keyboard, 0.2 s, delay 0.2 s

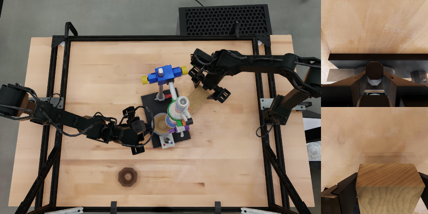R 172 909 262, -18 96 -20, 73 0 -69, 60. L -61 906 108, 68 71 18, -25 0 97, 22. Camera 949, -1 98 21, 100 1 0

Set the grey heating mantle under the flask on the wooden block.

R> x42 L> d10 w2 x22
